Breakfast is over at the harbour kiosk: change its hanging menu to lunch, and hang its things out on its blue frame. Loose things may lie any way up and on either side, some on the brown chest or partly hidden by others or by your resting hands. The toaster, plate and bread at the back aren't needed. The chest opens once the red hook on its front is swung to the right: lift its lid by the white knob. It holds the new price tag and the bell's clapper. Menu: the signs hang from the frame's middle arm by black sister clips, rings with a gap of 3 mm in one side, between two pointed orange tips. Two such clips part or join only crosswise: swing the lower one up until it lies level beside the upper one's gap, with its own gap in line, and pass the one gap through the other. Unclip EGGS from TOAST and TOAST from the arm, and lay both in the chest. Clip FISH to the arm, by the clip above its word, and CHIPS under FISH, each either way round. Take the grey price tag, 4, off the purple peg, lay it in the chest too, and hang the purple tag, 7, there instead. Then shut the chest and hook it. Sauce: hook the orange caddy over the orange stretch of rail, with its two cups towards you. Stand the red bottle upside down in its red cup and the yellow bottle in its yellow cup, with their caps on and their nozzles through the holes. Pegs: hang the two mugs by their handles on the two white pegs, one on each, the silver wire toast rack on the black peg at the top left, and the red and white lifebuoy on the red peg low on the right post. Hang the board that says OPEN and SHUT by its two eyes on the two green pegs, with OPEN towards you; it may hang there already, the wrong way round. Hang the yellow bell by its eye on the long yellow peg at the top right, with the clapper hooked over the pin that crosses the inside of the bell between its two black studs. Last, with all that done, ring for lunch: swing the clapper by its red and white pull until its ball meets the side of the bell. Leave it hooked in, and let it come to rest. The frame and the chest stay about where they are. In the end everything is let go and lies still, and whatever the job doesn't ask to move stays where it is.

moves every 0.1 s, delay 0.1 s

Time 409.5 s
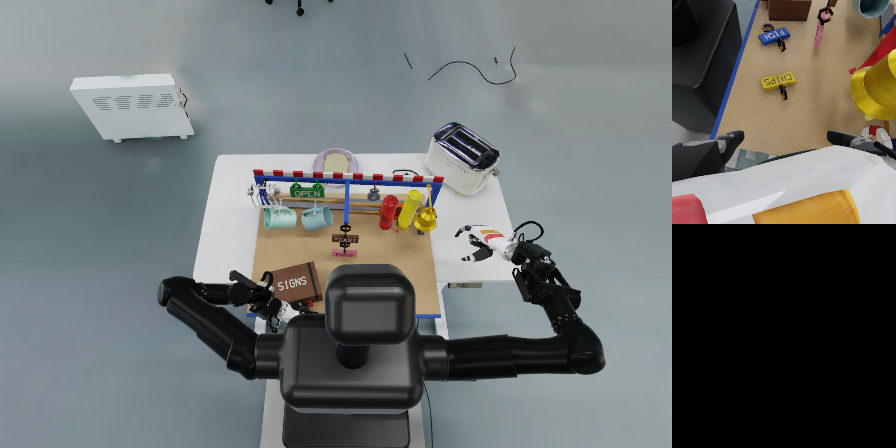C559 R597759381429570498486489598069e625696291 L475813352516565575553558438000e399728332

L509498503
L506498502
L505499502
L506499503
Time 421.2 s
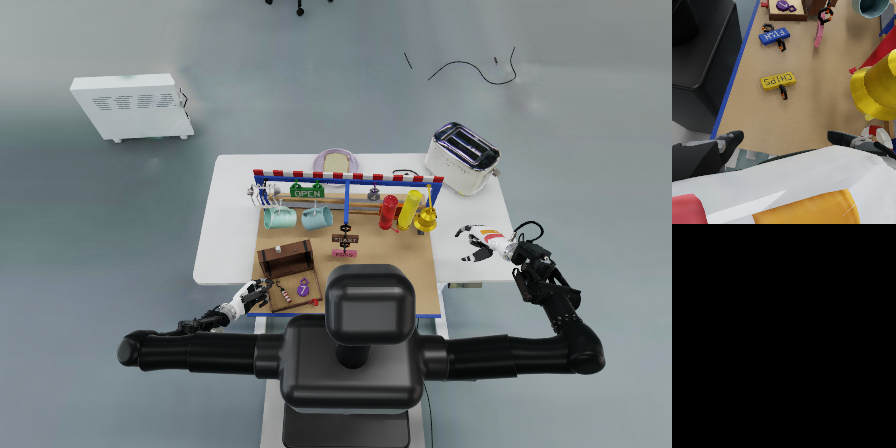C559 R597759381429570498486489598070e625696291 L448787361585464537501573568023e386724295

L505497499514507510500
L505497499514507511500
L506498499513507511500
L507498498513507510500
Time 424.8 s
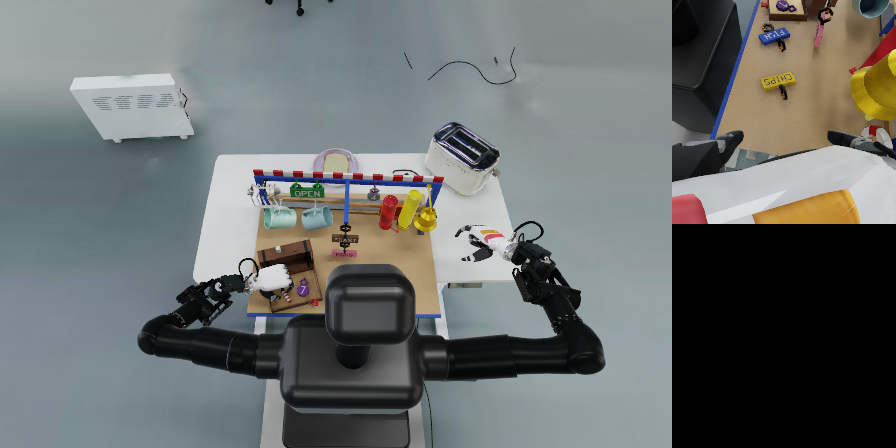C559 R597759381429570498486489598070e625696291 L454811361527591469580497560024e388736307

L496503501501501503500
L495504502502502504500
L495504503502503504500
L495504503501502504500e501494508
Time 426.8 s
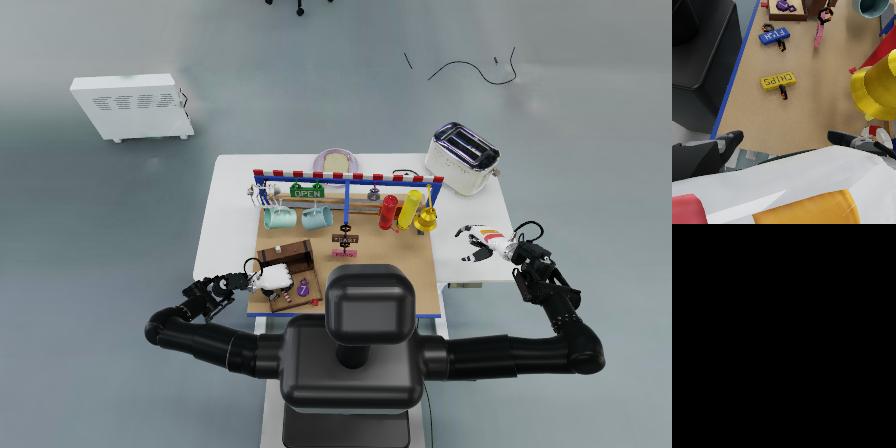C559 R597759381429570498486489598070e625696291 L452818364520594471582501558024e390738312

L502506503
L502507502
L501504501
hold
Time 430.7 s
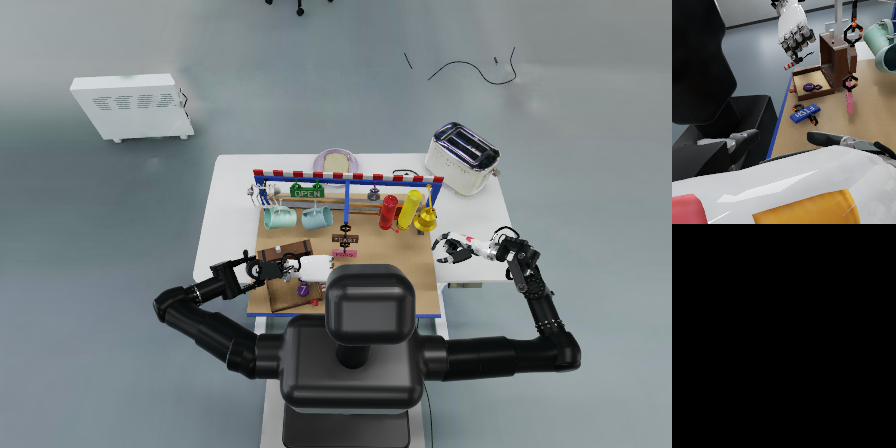C559 R577761376407527476482523596039e631726296 L490785365517598497597484518011e396733326

R486501497492500509500 L529477503508509499494
R486501497492500508500 L528477502508509499494e515490522
R486502497492500508500 L527478503508508499494e517486522
R486501497492500509500 L528478503508509500494
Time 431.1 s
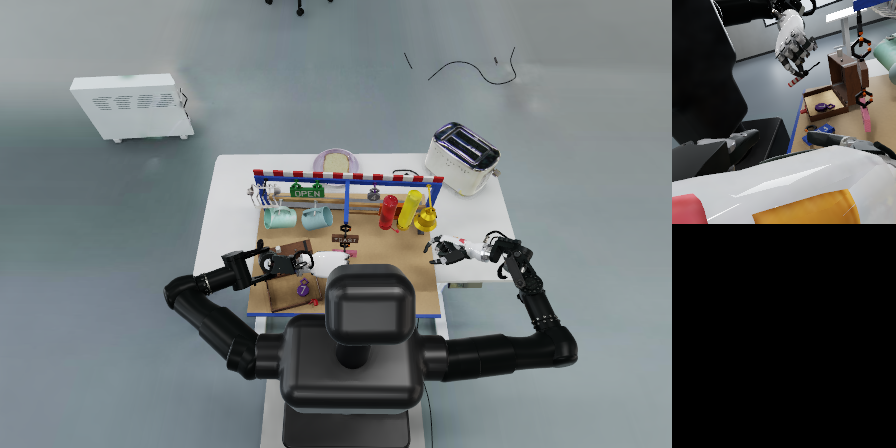C559 R570761374404510474478533592039e631728300 L502775366519598507598481502012e402731335

R486502497492500509500 L528479503507509500494
R486502497492499509500 L528478503507509499494
R485502496491499509500 L529477503508509499494e522482519
R486501497492500509500e499502506 L528478503508508499494e522478518
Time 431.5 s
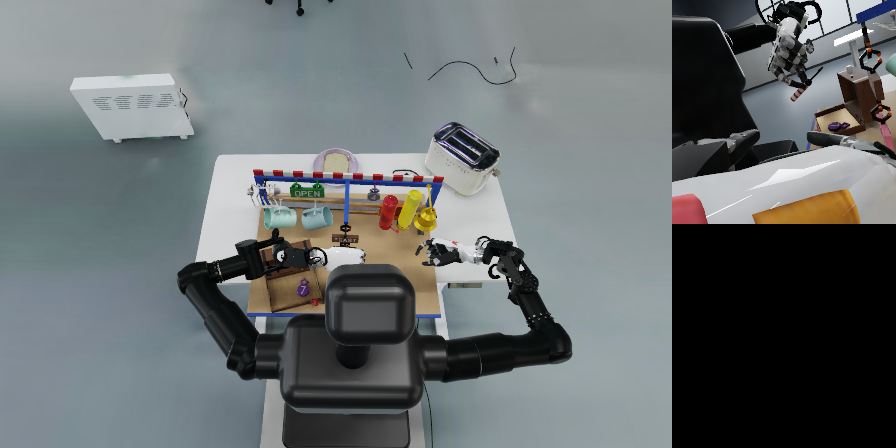C559 R564761373404494472472541587039e630731302 L514766367521597514597481487012e411727344

R484502497491500510500e498503506 L527479503508508500494
R482502496490500511500 L528478503507509500494
R487502497493500507500 L521484502505507499494
R486502497492500508500 L517486502504505499494e516479507
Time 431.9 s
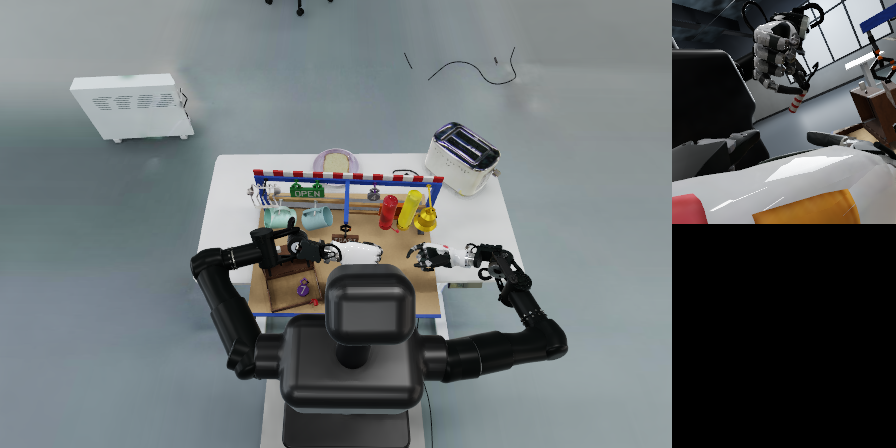C559 R558762371406478474466547582039e629734305 L524758368523595521595482474012e419720350

R480501495489500512500 L518486502505505500494e519474506
R477503494487499514500 L512490503504503501494
R478503494487499514500 L504497501
R479504495487500513500
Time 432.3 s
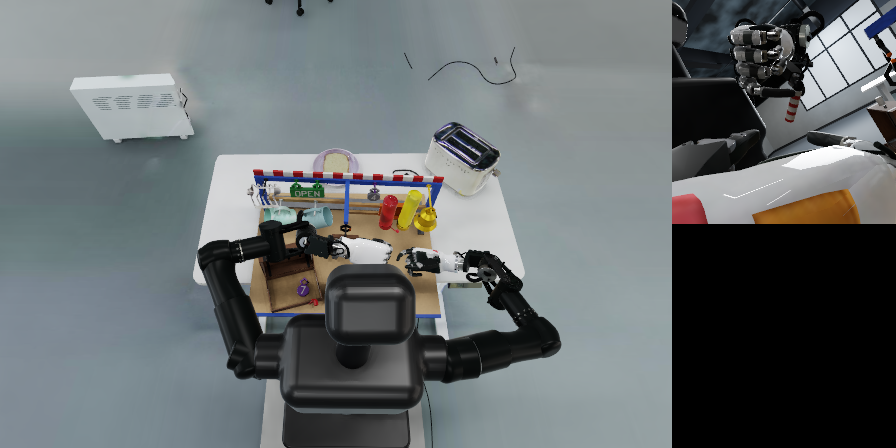C559 R550762370412459478458552574039e628738307 L529754369524594523594483470012e424714351

R478504494487500513500 Le502488499
R478504493488499513500 Le502485498
R481503494489499511500
R487503496492500508500
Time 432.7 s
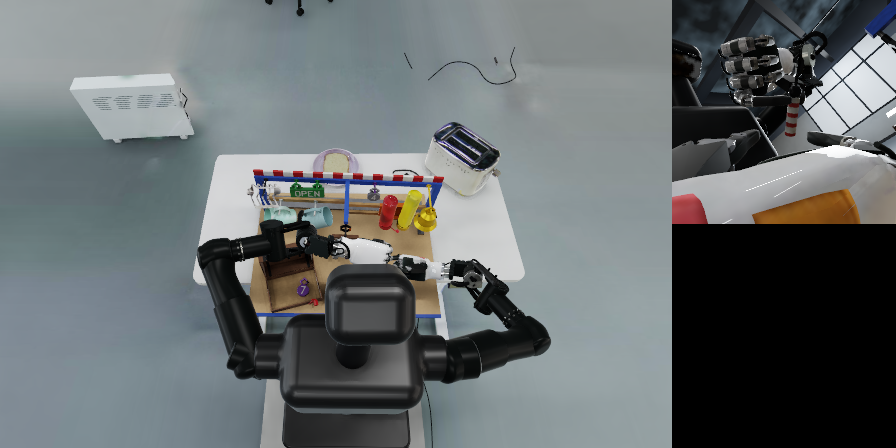C559 R542763368421440487447556564039e625745309 L529754368524594523594484469012e424712351

R489503497494500506500
R490502497494500506500
R491501497495500506500 Le502487498
R492501497495500505500 Le502487498
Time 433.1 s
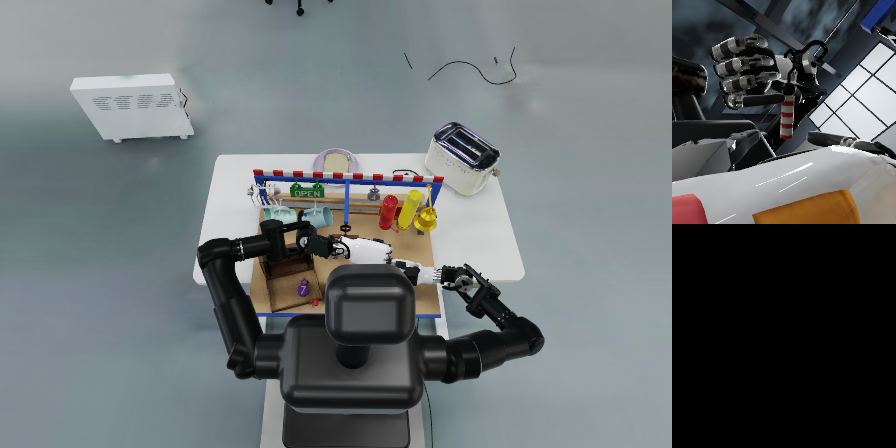C559 R537764366427432493442556559039e623749310 L529755368524594523594483470012e425711351

R495501499497500503500
R495501498497500503500
R494501498496500504500
R493502498495500504500
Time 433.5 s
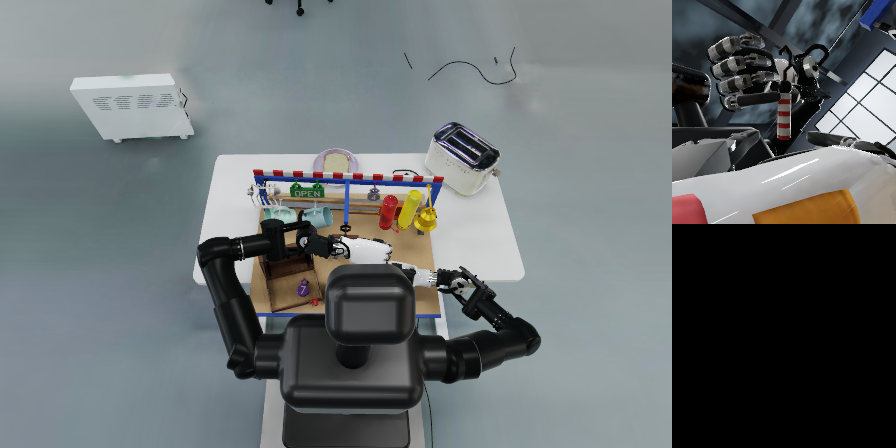C559 R535764366431428496439556556039e622751310 L529755369524594523594484470012e425709351

R495501499497500502500
R498501499 Le502492499
Le502493499
hold
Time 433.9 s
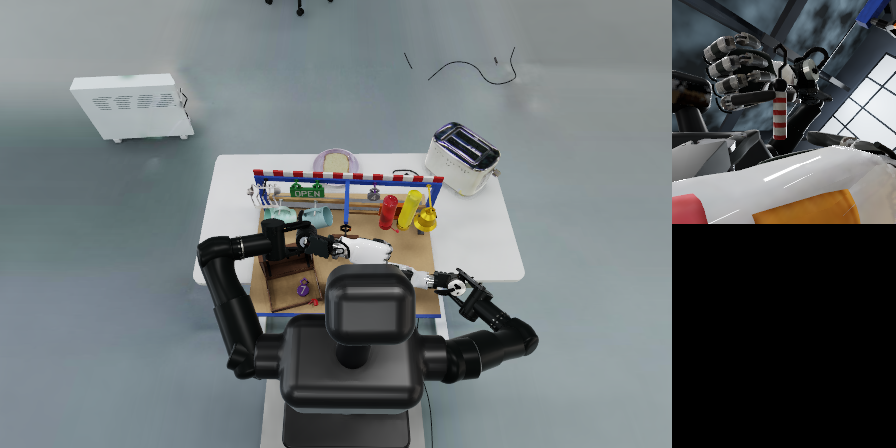C559 R533764365433426498437556554039e621752310 L529754369524594523594484470012e425707351

hold
hold
R496496499
R491491499
R490487500
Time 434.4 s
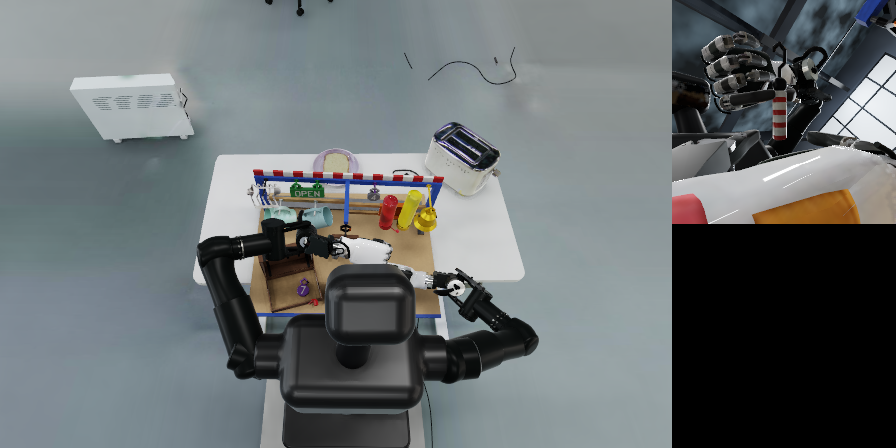C559 R531763365432426499437557554039e621752310 L529755369524594523594484470012e425707350

R490486501
R491487500501499501500
R492488500
R495493501
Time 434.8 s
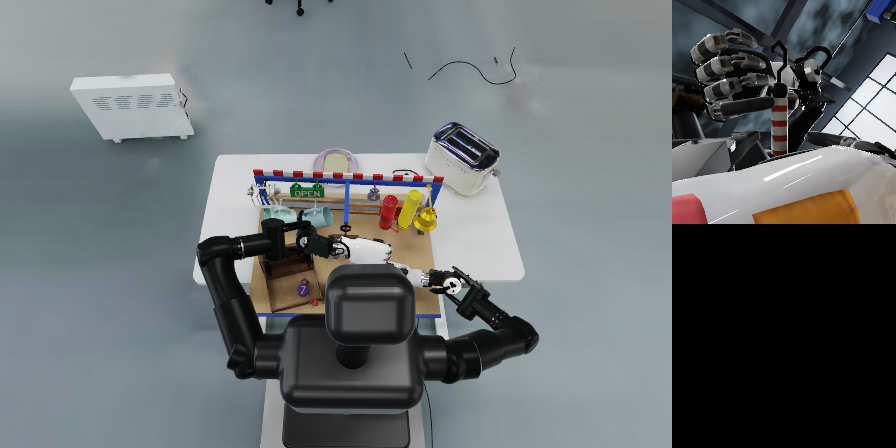C559 R528758365433426498437556553039e621751311 L529755369524594523594484470012e426707350

R499497500
hold
hold
R500499501500500500462
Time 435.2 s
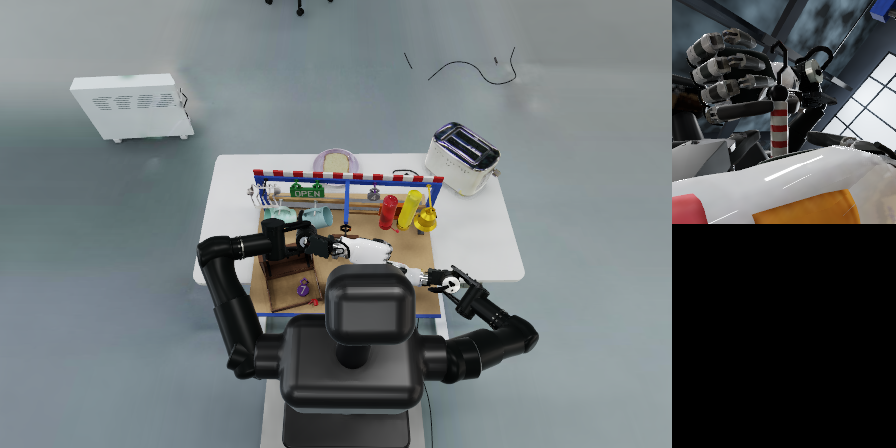C559 R527758365433426498436556553039e621751312 L529754369524594523594484470012e426706350

R500499500500500500462
R500500501500501500493
R500500501500501500493
R500500501500500500493
